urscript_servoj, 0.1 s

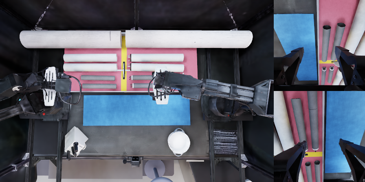R joints -12 4 3 0 82 168, 74 -90 192, 0 -1 -100, -100 -1 0, 63. L joints 32 -49 48 -10 73 33, 65 308 199, 1 -35 -94, 100 1 1, 63. Camera 1 1 861, 8 0 -100, 1 -100 1
servoj([-0.2039, 0.0641, 0.0594, -0.0078, 1.4343, 2.9397]) # right
rq_move(4) # right
servoj([0.5653, -0.8607, 0.8445, -0.1805, 1.2681, 0.5759]) # left
rq_move(2) # left

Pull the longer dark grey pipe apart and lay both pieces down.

servoj([-0.1944, 0.0569, 0.0582, -0.0066, 1.4395, 2.9507]) # right
rq_move(2) # right
servoj([0.5675, -0.8540, 0.8390, -0.1820, 1.2712, 0.5679]) # left
rq_move(0) # left
